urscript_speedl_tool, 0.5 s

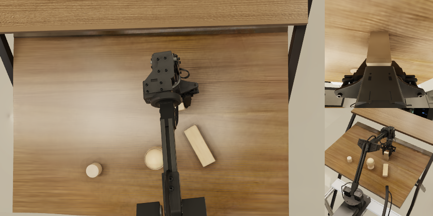R -33 744 20, 10 90 -43, 97 0 23, 29. Camera 786, -8 100 1, 100 8 0

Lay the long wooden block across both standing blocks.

speedl(in_tool([0.002, -0.001, -0.005, 0.01, 0.03, 0.00]), a=5)
rq_move(47)
